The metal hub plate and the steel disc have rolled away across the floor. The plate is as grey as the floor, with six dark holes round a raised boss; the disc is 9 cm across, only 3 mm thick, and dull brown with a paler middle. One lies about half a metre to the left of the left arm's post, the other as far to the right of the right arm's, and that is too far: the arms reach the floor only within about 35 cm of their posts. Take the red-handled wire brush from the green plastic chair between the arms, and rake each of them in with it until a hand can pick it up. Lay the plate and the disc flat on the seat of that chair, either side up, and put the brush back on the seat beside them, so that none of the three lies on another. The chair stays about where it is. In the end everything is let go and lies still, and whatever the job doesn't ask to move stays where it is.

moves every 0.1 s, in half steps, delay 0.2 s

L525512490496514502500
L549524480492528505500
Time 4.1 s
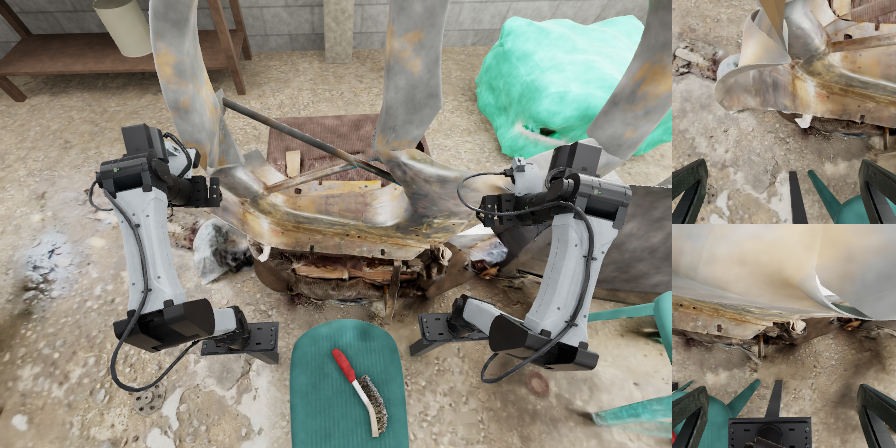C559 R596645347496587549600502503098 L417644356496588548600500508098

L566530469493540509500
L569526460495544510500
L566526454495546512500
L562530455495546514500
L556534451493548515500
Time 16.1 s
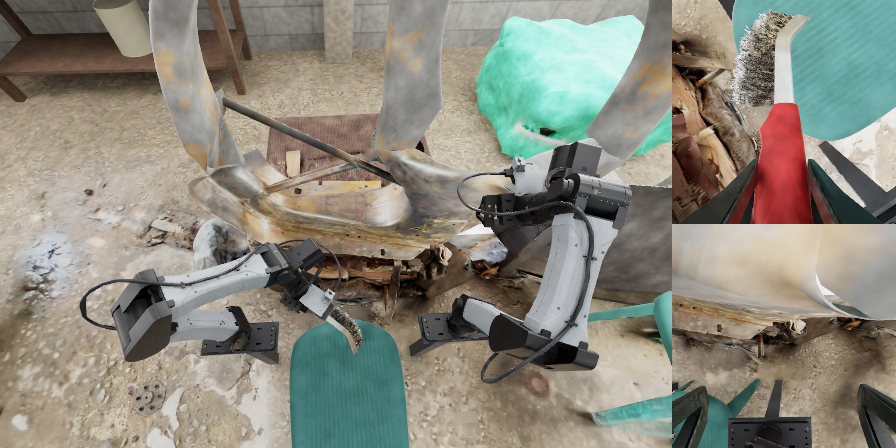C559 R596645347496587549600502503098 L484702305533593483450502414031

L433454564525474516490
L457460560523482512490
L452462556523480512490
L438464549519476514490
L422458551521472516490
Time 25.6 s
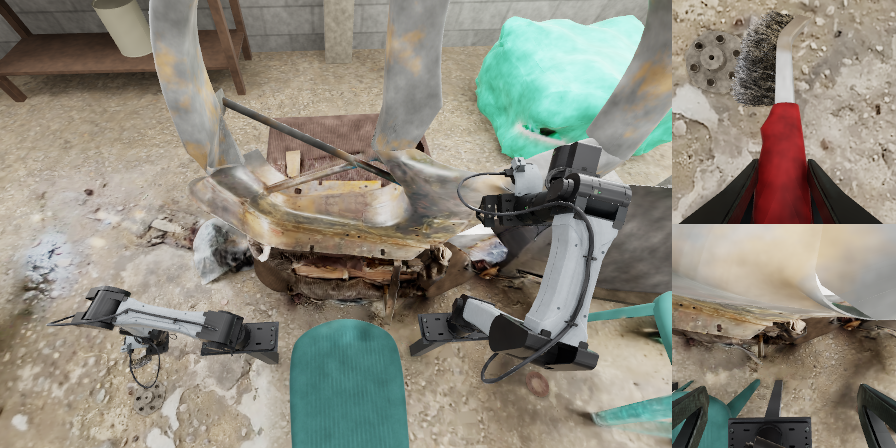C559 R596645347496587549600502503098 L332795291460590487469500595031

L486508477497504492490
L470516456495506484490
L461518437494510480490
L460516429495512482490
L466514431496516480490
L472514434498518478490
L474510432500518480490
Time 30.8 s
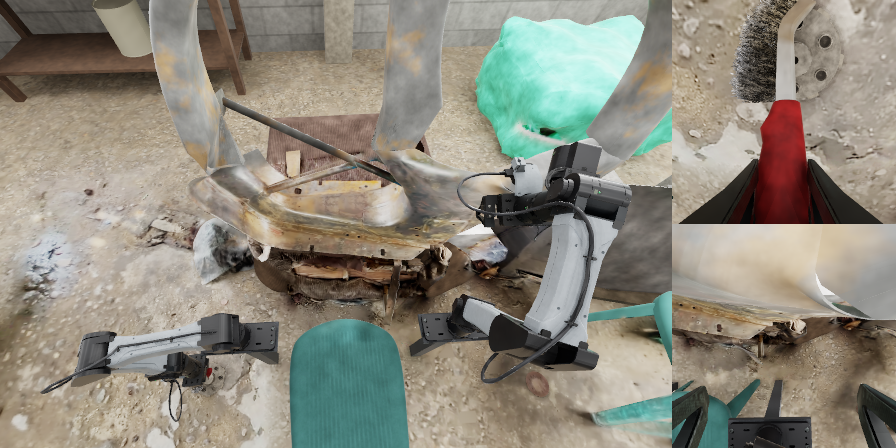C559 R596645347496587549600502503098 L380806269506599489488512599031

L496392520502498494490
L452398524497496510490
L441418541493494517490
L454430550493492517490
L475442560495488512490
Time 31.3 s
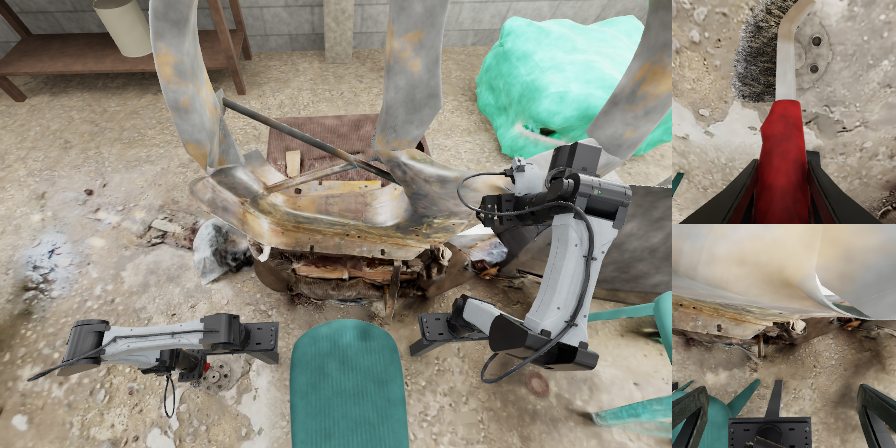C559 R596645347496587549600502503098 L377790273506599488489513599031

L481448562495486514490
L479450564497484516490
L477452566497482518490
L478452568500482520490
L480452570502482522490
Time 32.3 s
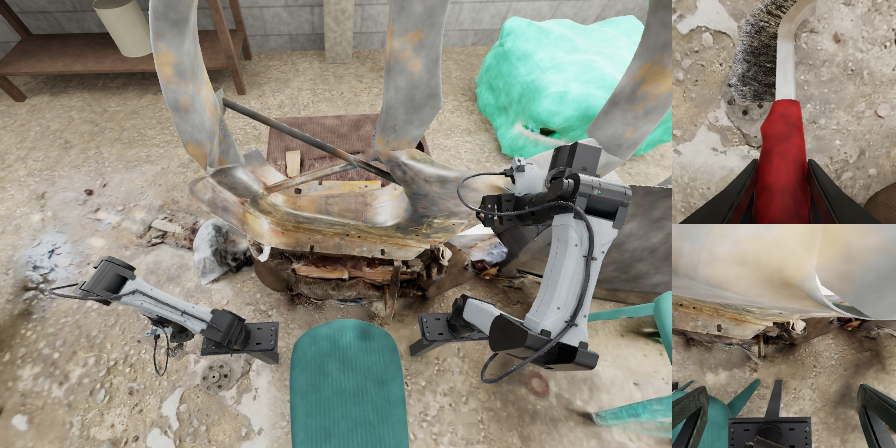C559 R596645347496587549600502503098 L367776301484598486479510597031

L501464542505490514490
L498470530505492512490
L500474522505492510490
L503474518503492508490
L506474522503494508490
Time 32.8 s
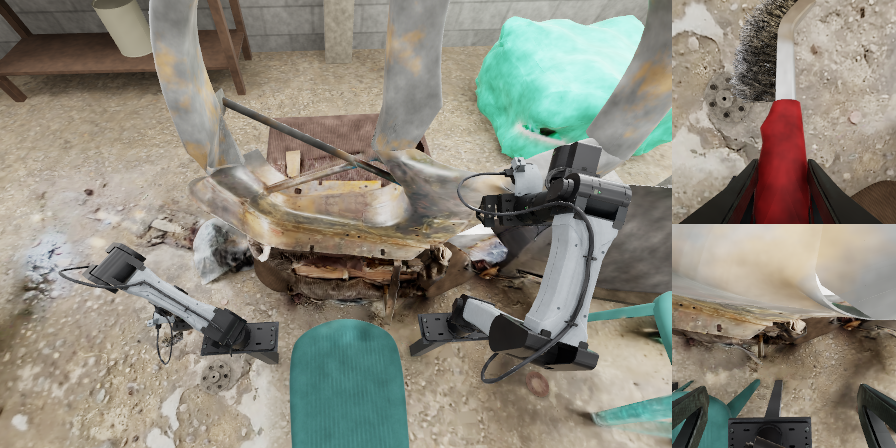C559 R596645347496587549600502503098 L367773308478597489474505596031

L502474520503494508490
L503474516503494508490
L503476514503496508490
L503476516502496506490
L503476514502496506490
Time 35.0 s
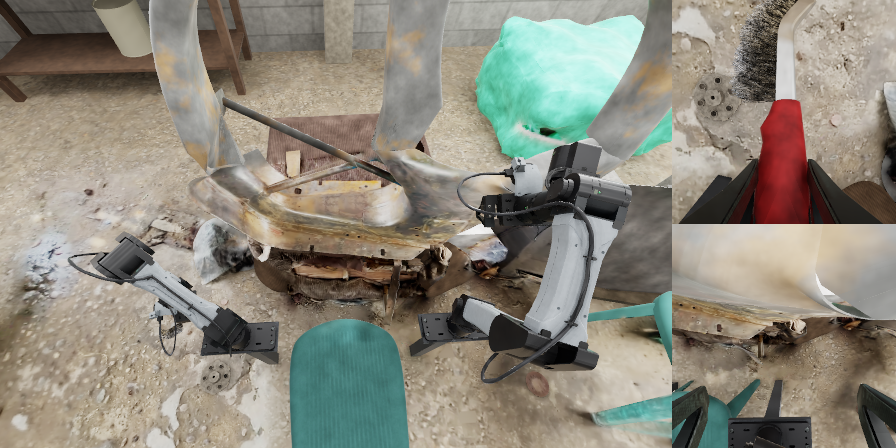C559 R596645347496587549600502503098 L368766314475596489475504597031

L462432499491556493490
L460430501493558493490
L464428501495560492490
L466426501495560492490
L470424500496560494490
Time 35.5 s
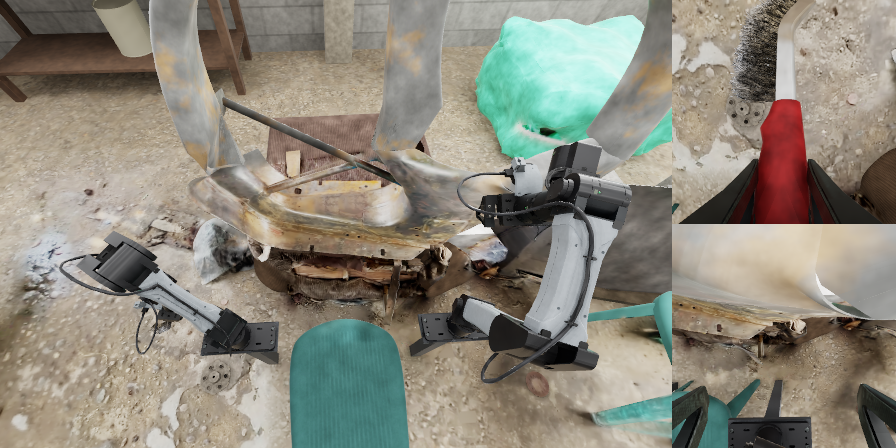C559 R596645347496587549600502503098 L365753311478597487502513599031

L472422498498560494490
L476420496498560494490
L480418496500560494490
L486418495500562494490
L488418495502562494490
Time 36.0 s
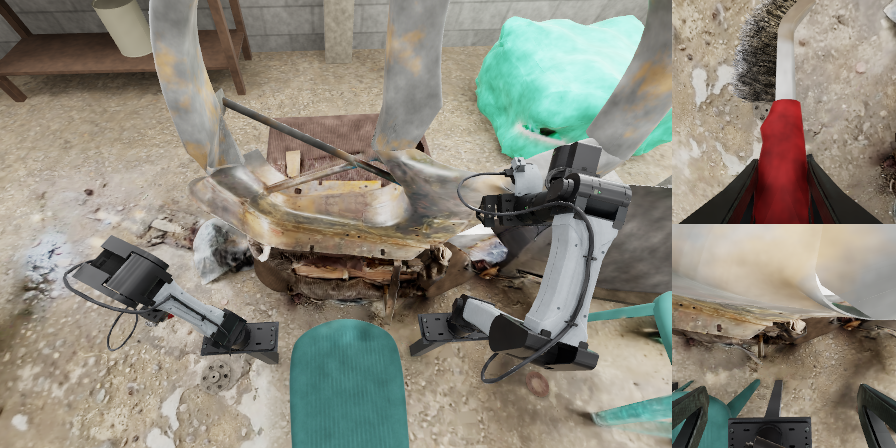C559 R596645347496587549600502503098 L365736307482598488540519590031

L491418493502562496490
L496418494502562496490
L502418496502562496490
L506420498504562496490
L510422499506562498490
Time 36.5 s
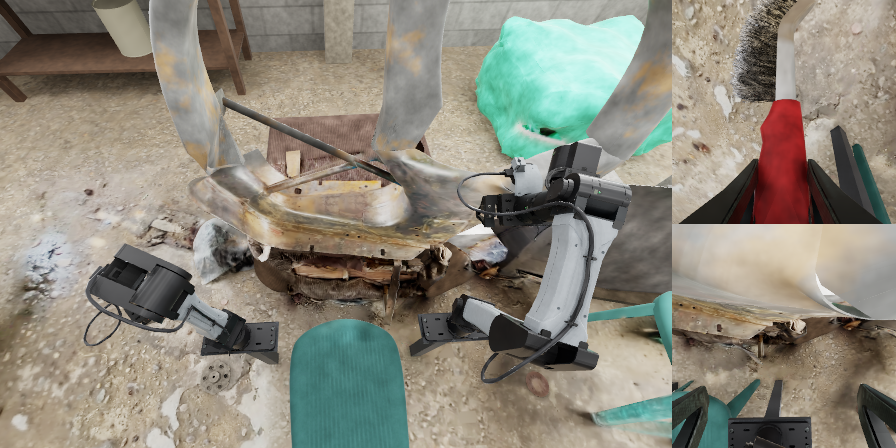C559 R596645347496587549600502503098 L369721302484598489570519569031

L514424503506560498490
L519428508506562498490
L521432512506560498490
L525434516508560497490
L530436520508560497490
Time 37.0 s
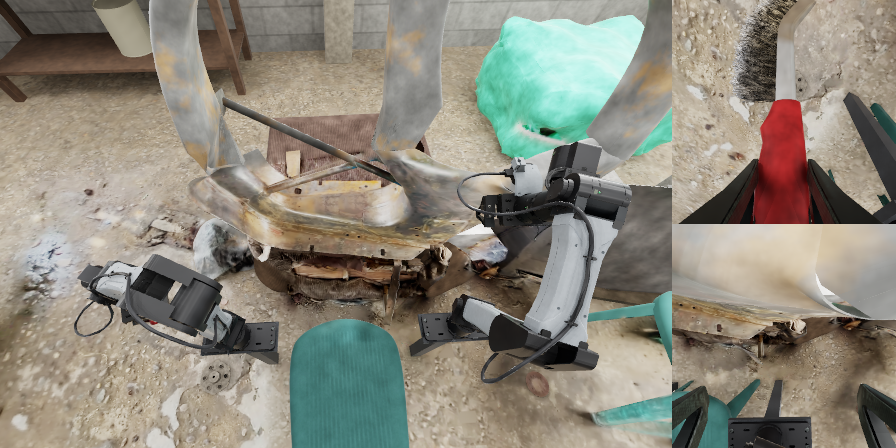C559 R596645347496587549600502503098 L377707298486599491590516540031

L532440523508562497490
L534442527508562497490
L537448533510562497490
L537450535510562499490
L541454537512560497490
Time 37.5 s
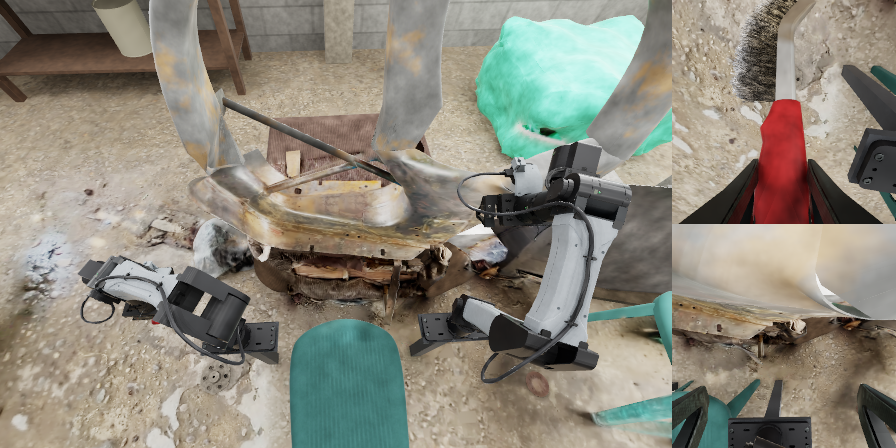C559 R596645347496587549600502503098 L387697298487599494599513507031

L543456539512560497490
L543458541512560497490
L546460542512560497490
L548464542512558495490
L548468542512558495490
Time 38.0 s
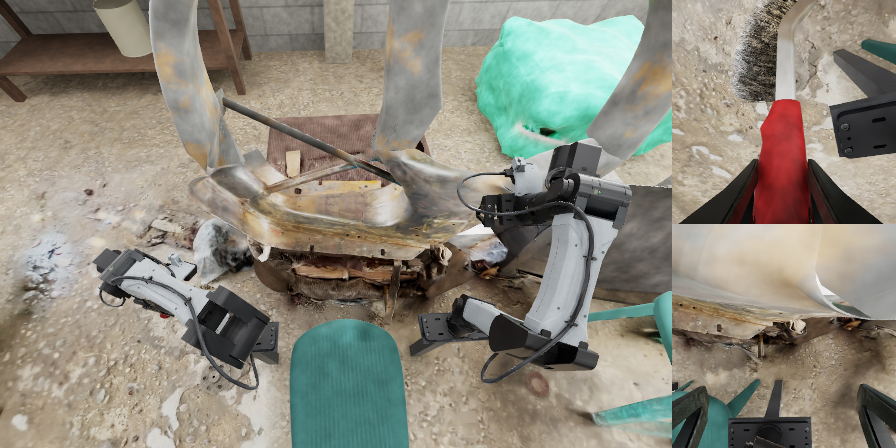C559 R596645347496587549600502503098 L398690301487599498595512470031

L550470542509556493490
L552472544509556493490
L552474544511554493490
L554476544511554491490
L558478545509552489490
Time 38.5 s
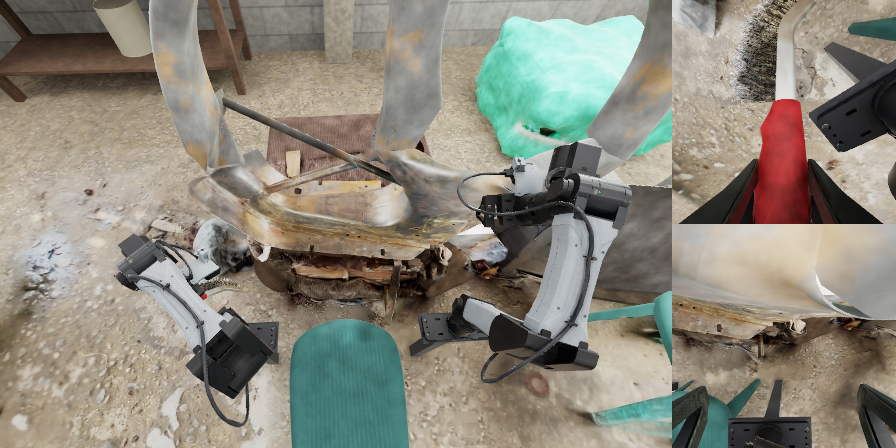C559 R596645347496587549600502503098 L408687306488599503577512437031

L562480545509552489490
L566482545509550489490
L568484545509548487490
L572486540507544485490
L575486538505544484490
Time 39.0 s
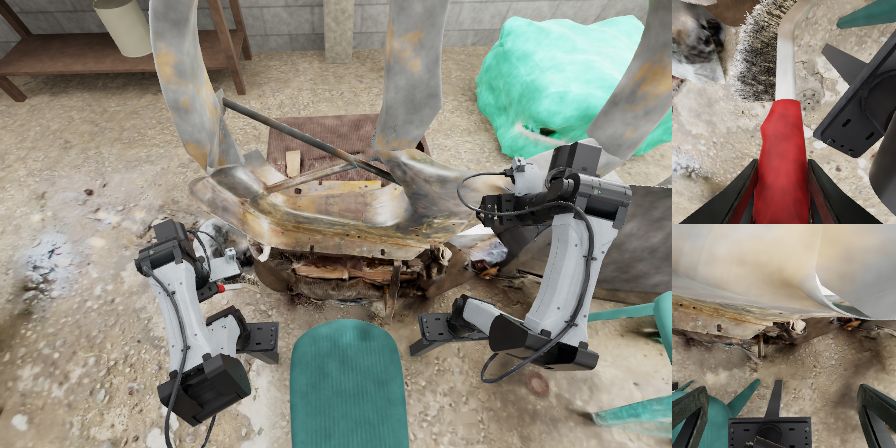C559 R596645347496587549600502503098 L419686312491599508546512412031

L581486533503542482490
L583488531500542480490
L587490527496540478490
L590490523496542476490
L594490522494542476490
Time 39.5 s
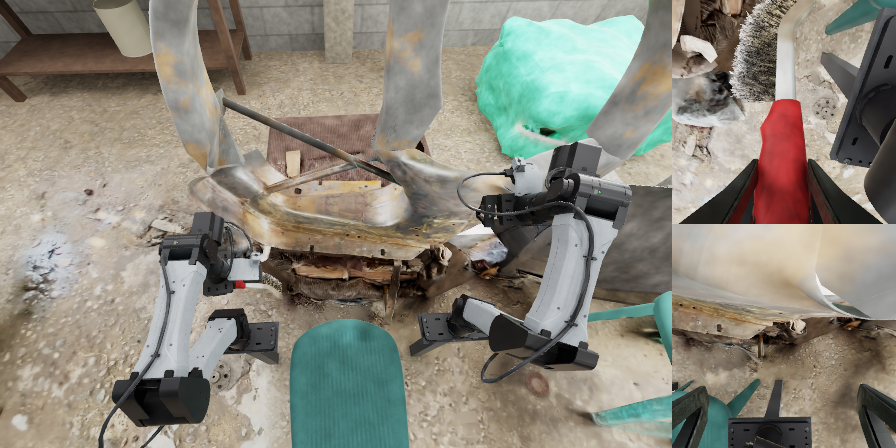C559 R596645347496587549600502503098 L433686316498600509513509401031

L598490518494542474490
L601492512490542475490
L605492505488542475490
L608494499486542475490
L608496495484542473490
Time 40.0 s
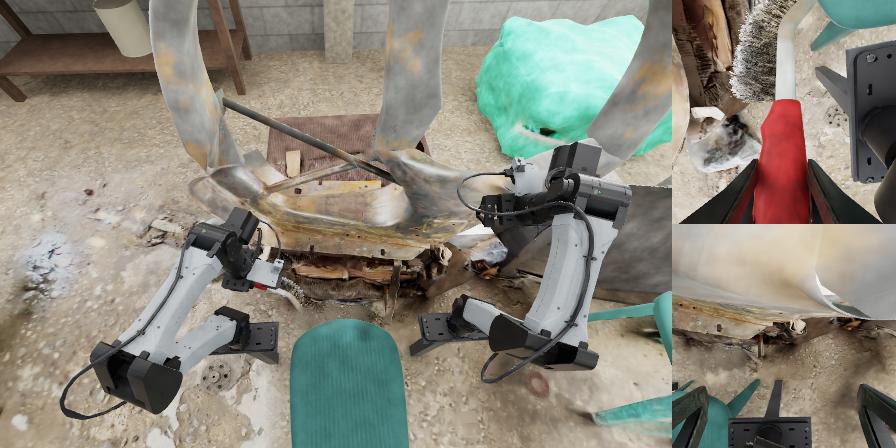C559 R596645347496587549600502503098 L448688317506600503481504402031

L607496487480540474490
L609498483478542474490
L610500477478542474490
L608500473476542474490
L606502467474542474490
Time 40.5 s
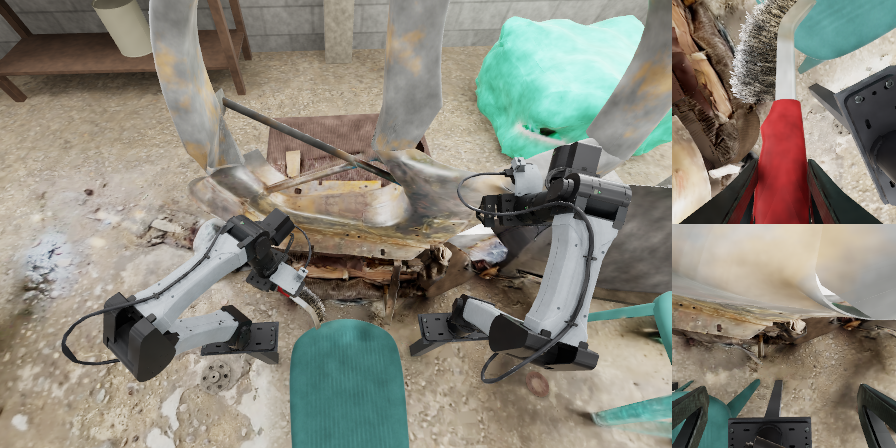C559 R596645347496587549600502503098 L463691315511599491456497410031

L605504463474542474490
L603506459472540474490
L603508457470538474490
L601510454468538475490
L598512450466538475490
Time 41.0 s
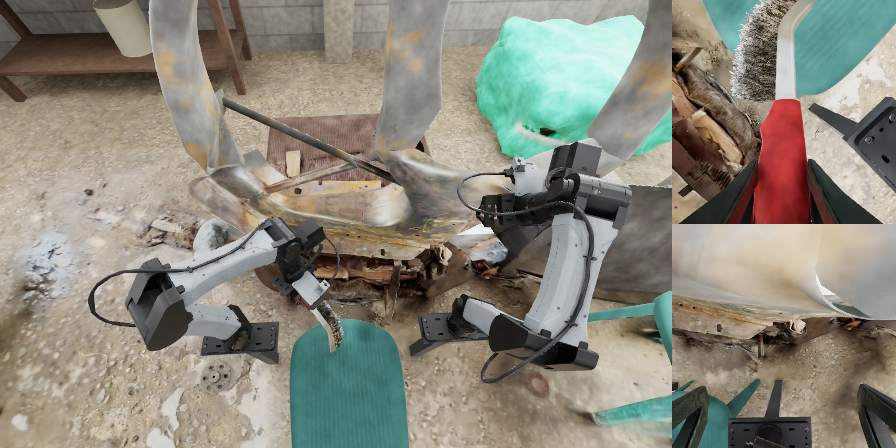C559 R596645347496587549600502503098 L480696309514596475431491428031

L596514446466536473490
L594516444466536473490
L571504456470524476490
L565502457470522478490
L563502459472520478490
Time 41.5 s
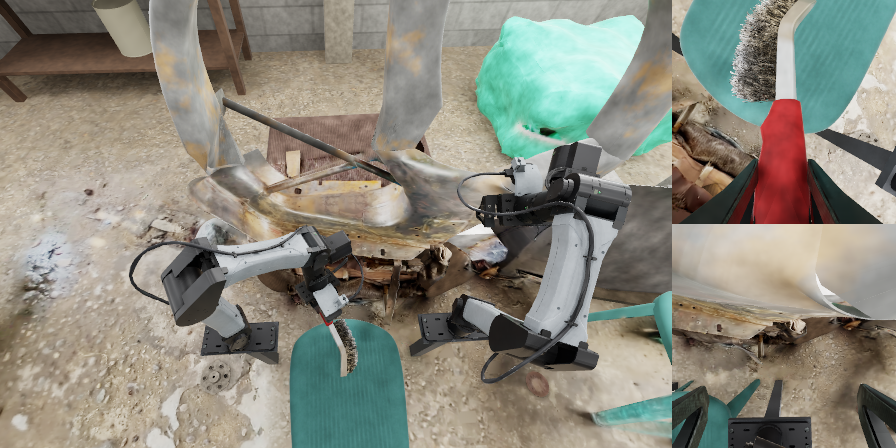C559 R596645347496587549600502503098 L492702301513591460417488445031

L565506457472522480490
L549500466475514484490
L548496470477512484490
L546496472479510484490
L546498470479510484490
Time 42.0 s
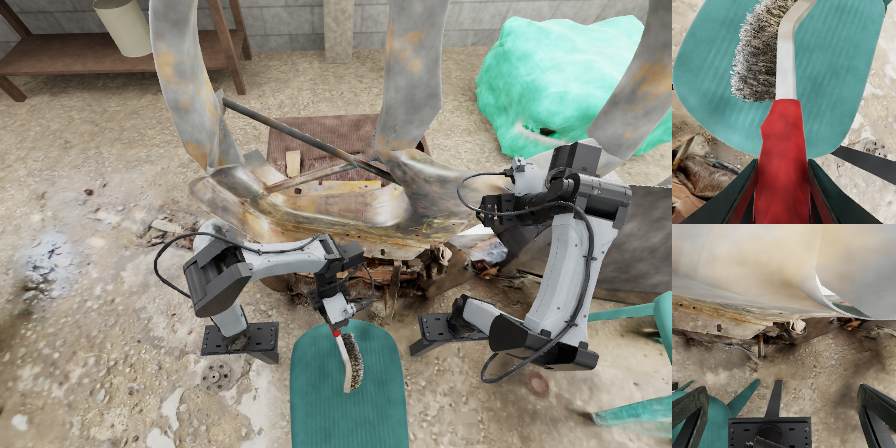C559 R596645347496587549600502503098 L498706296512587451411487456031

L542496472479510486490
L540496473479508486490
L540496475479508486490
L538496475479508486490
L538494475479508488490
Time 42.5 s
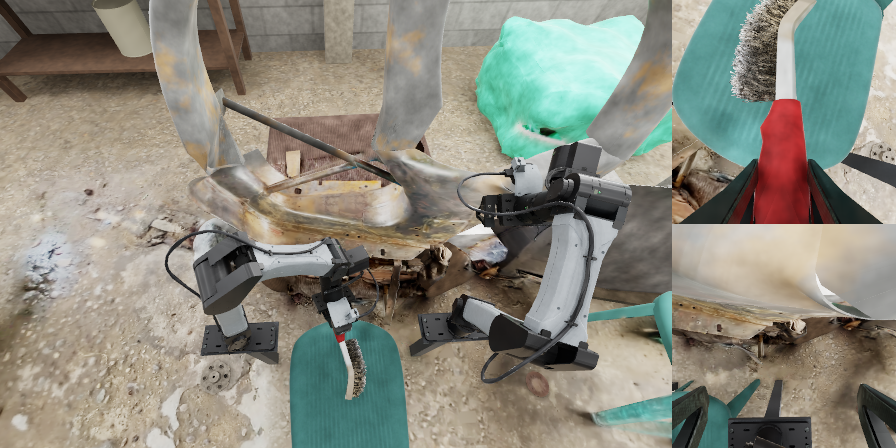C559 R596645347496587549600502503098 L501708293511584447408488462031

L534492479481506488490
L533488483481504488490
L531488485483502487490
L529488488483500489490
L529488488483500489490
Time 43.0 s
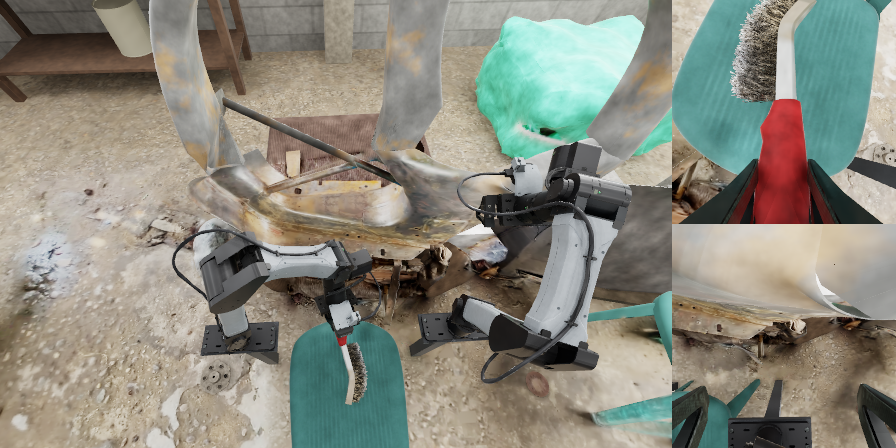C559 R596645347496587549600502503098 L503709291510583445407488465031

L527488488483500489490
L523488486485500491490
L515488489487500493490
L511492493492500495490
L506496496496500496490
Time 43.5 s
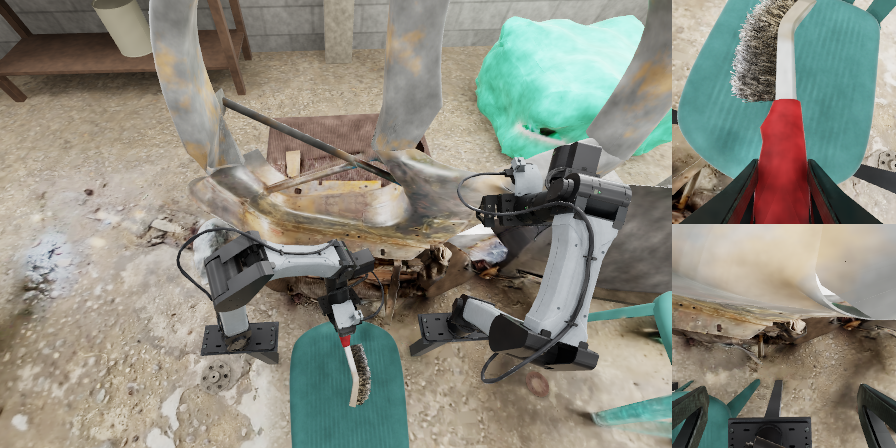C559 R596645347496587549600502503098 L505708290513580441406490466031

hold
hold
L512516481494508498490
L525532462488516495490
L529546443481524494490
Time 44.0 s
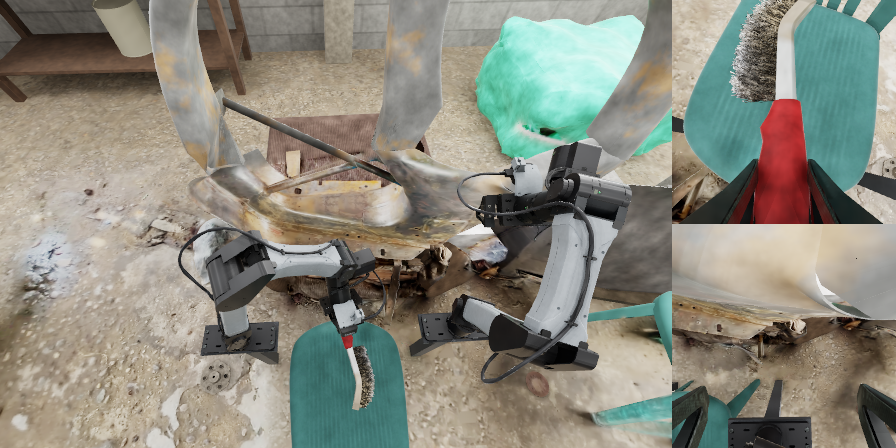C559 R596645347496587549600502503098 L507708289514578439406491467031

L527548438479526492490
L527546438479524490490
L525546436479524488490
L517550436479522490490
L513554439479520492490
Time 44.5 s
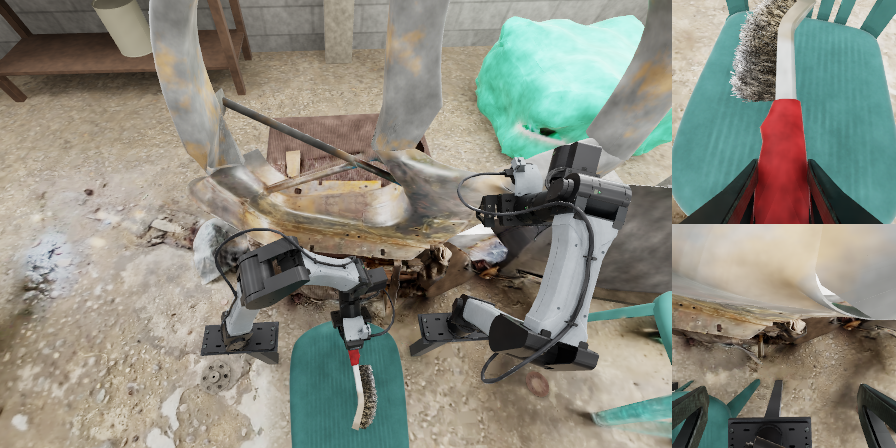C559 R596645347496587549600502503098 L513718279508570429402492482031

L505558443481518494490
L502556452483516493490
L499538466488510497490
L498534480492506499490
L499534488
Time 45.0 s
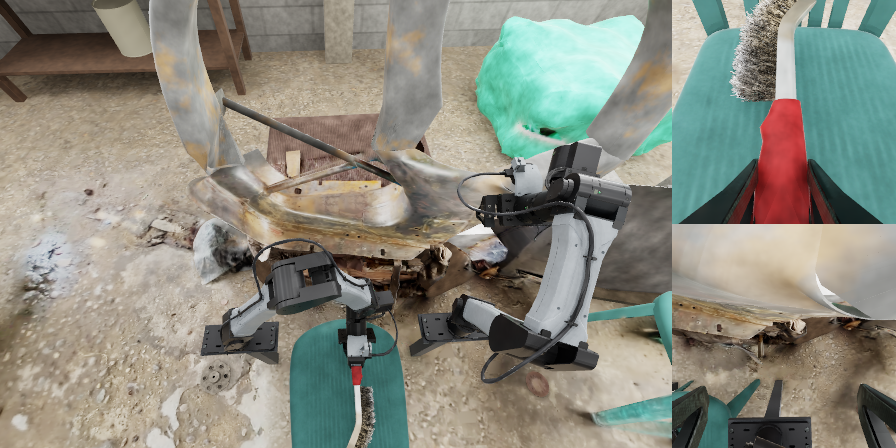C559 R596645347496587549600502503098 L515731268501561421400496496031

L497538490
L491534491
L489526493
L492520495
L492520495
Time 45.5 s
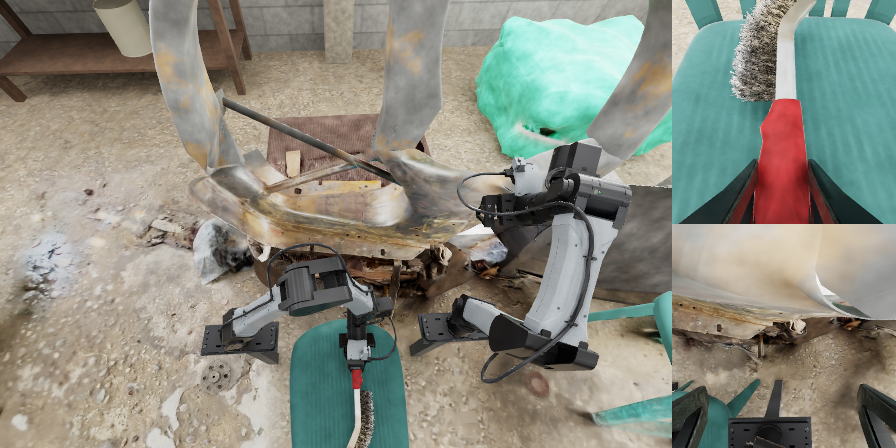C559 R596645347496587549600502503098 L515738266501559419400498497031

L492520495
L494518495
L494518495
L494518495
L494512495
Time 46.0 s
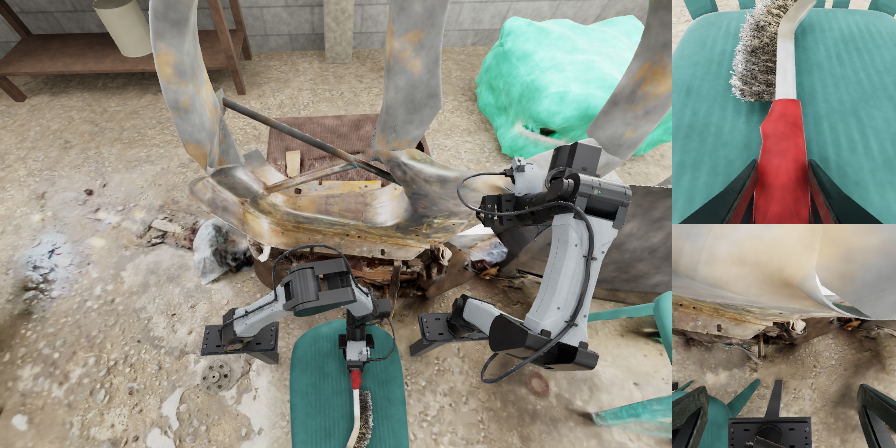C559 R596645347496587549600502503098 L515741266501559419400498497031

L494508495
L494504495
L494504495
L494504495
L494504495
L494504497
L496502498
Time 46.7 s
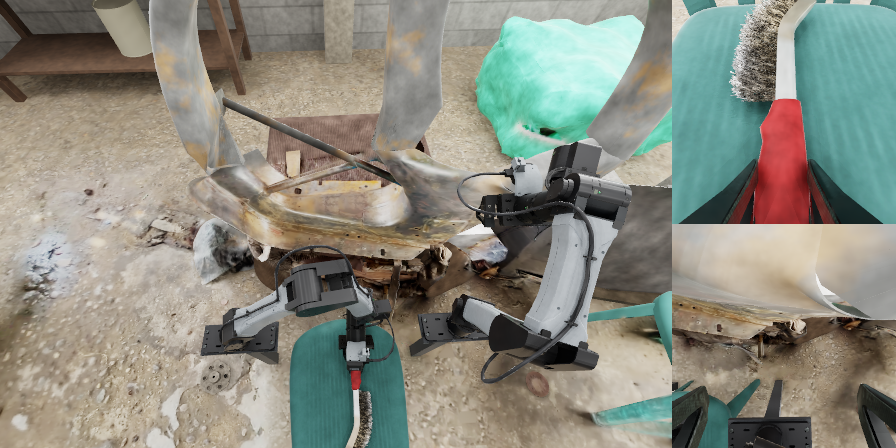C559 R596645347496587549600502503098 L515743266501559419400498498031

L496502498
hold
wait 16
L500500500500500500534
L500500500500500500534
L500500502500500500528
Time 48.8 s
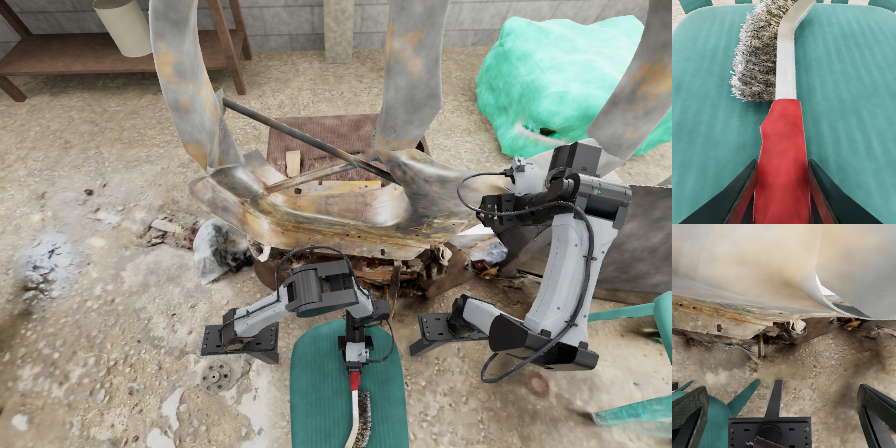C559 R596645347496587549600502503098 L514743265500559419400497498033

L498502502
L498504504
L498504504
L498478504
L498454504
L500426504
L513402507503502492500
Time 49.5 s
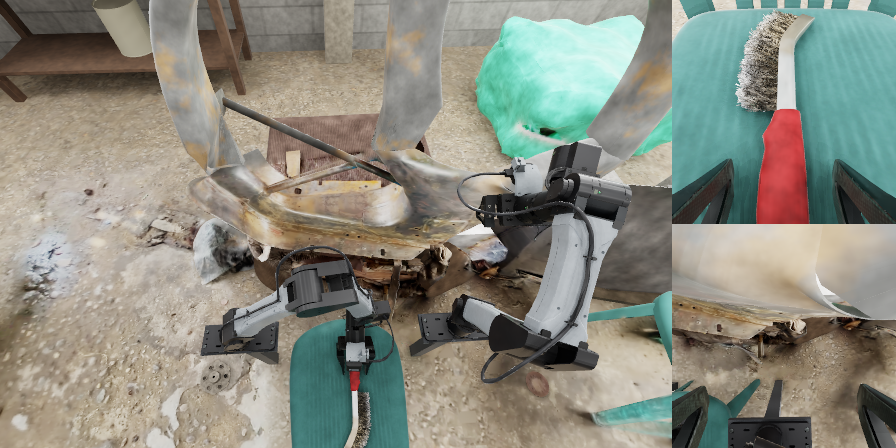C559 R596645347496587549600502503098 L514742265500557418400496497064

L517402507505502490500
L515418531511494491507
L512430553519488492507
L506434570524484494500
L499436582528478500500
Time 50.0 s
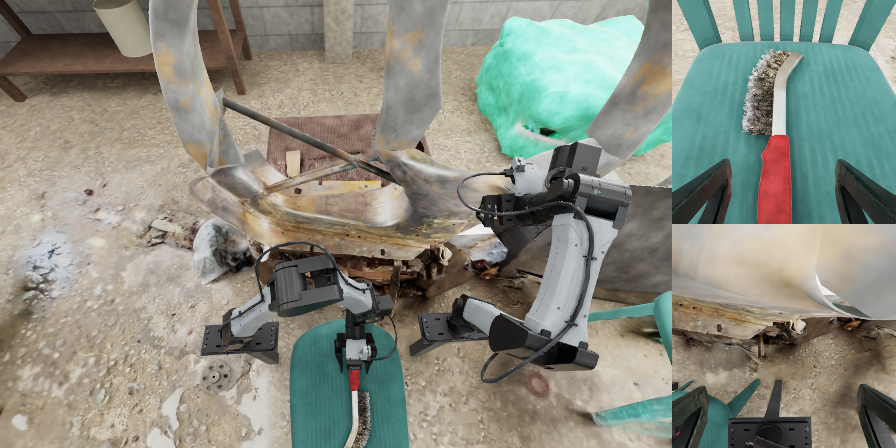C559 R596645347496587549600502503098 L514727266500558419400495497069

L491440583528478502500
L485444582530478504500
R488510497498484494500 L476446580530476504500
R474522496495468490500 L471446581531476506500
R465530493495456486500 L464446579529474508500
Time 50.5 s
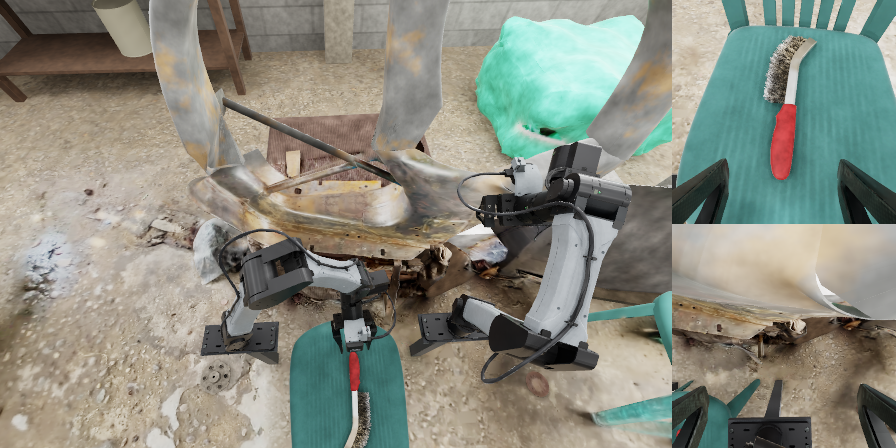C559 R596645347496587549600502504098 L513716279510569428401497483071

R463532491495452482500 L462448577531474506500
R465532489496450480500 L456450574531472508500
R467532487498450480500 L452450572531472508500
R471534486498450480500 L446452571529470510500
R471532484498448480500 L441454569529470510500
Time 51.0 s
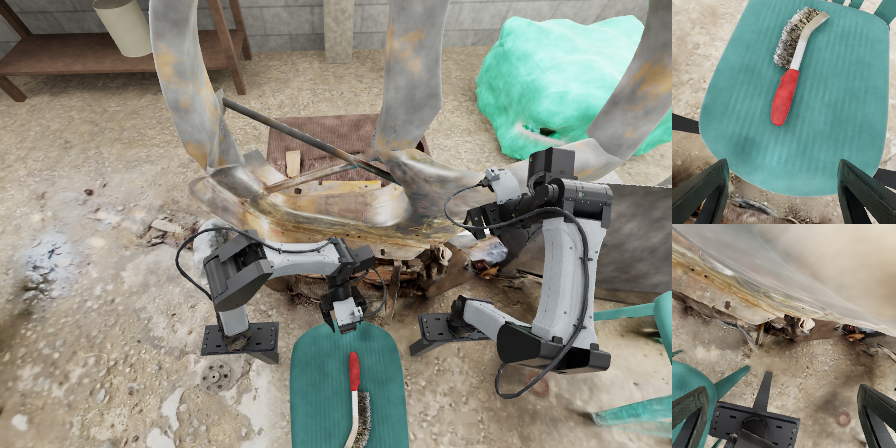C559 R588651345489590543595496532098 L507706292519579442406498467071

R471532484498448480500 L437456565529468510500
R473532484498448480500 L433456562531468509500
R474534482500448480500 L429458558529466512500
R474534482500448480500 L424460556529466514500
R476534480500448480500 L420464553527462514500
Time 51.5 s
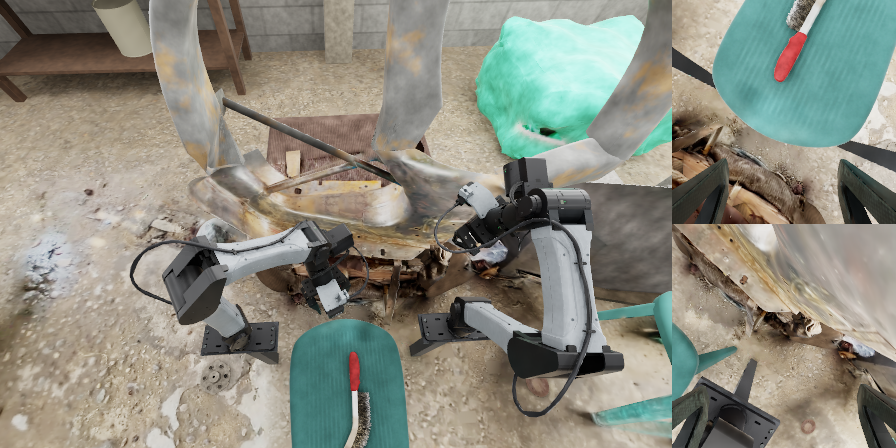C559 R580657341485592536578488562098 L497696304525588459414500449071

R476534482501448482500 L418466551527462514500
R478534482501448482500 L416468547527458514500
R478534482501448482500 L413470545525458516500
R476534482501446484500 L409472540523454516500
R474534482501446486500 L407474538523452516500
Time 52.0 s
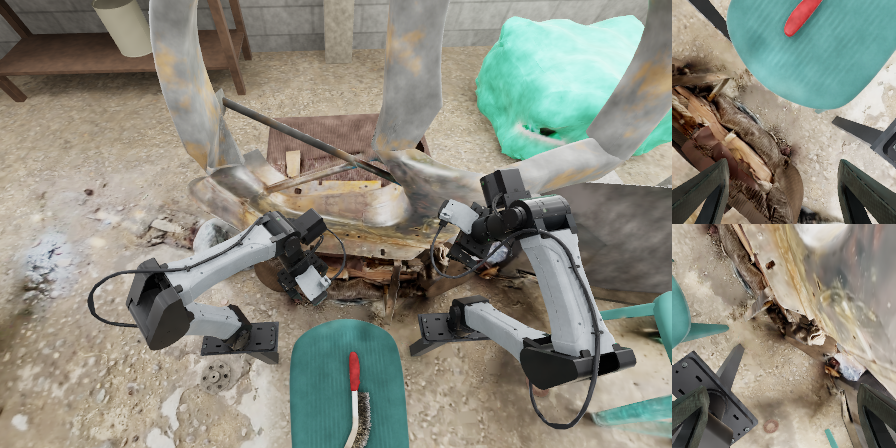C559 R573664336483594528547483586098 L481688313527594480430505429071

R473534484499446486500 L406478532521450516500
R471534484499446488500 L408480528519448516500
R469536485499446490500 L410484523517446517500
R467538485497446490500 L411484519517446515500
R462538483495446492500 L415486515515446515500
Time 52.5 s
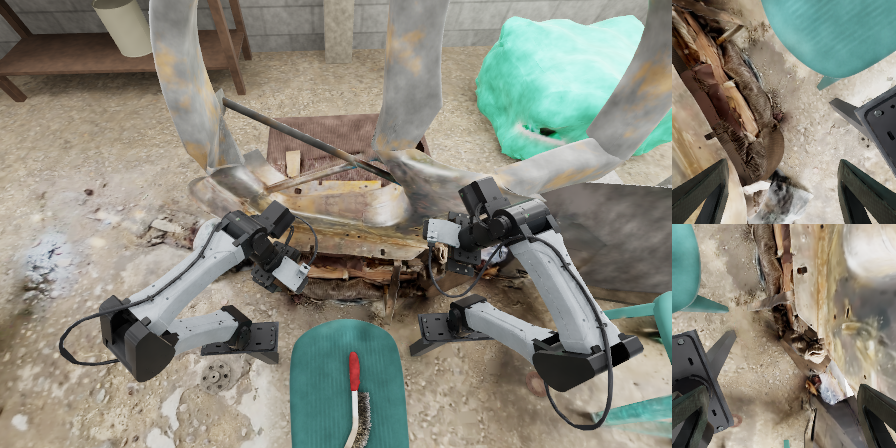C559 R567670333481596522517481597098 L467684318524597497453509412071

R460536481494446495500 L417488511513444515500
R456540480492446495500 L420492507509444513500
R452540476490444497500 L420492505509444513500
R448540474488444499500 L426492500507444511500
R445540470486446501500 L428492498507444511500
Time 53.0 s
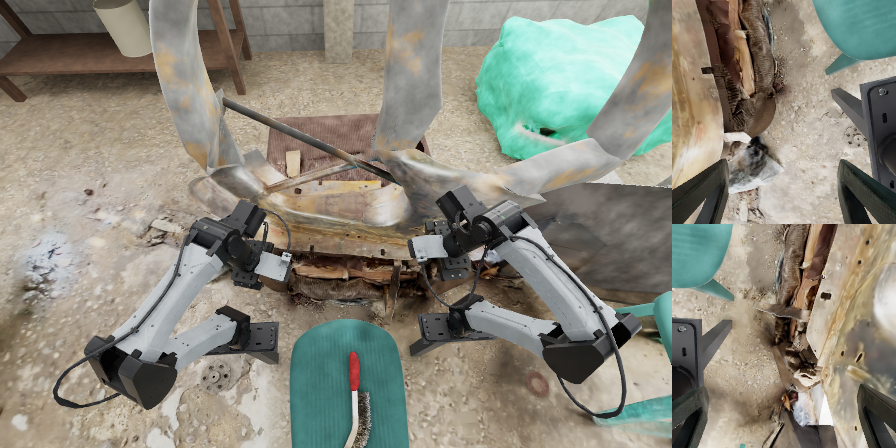C559 R559677329479597511478484596098 L452681321517598513488515402071

R443542467484446503500 L431494496505444510500
R443542463482446505500 L433496495505444510500
R440540459480446506500 L437498493503444508500
R438542455478446506500 L439498491503442508500
R436544449477448508500 L443496491500442506500
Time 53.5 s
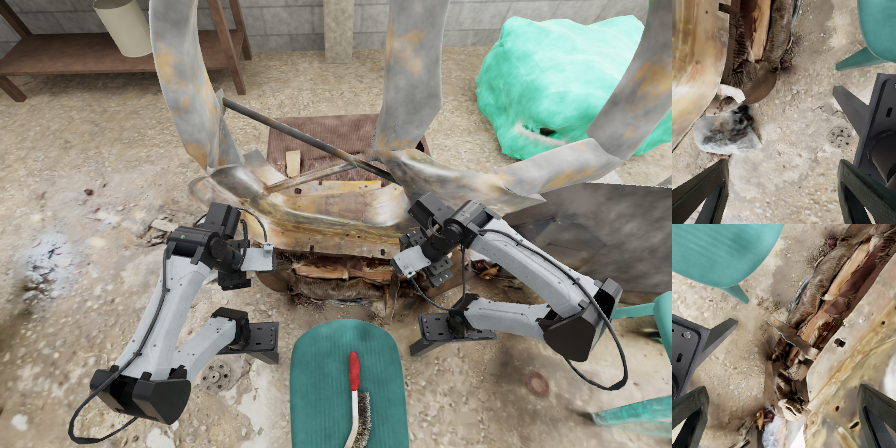C559 R548685324479598495446492584098 L441680322509598520523518404071

R437546445475450508500 L445496490500442506500
R439546441471452510500 L447498490500442504500
R441546439469452511500 L447498490500444504500
R442544435469456511500 L449498488500444502500
R442544433469458511500 L449500488500444502500
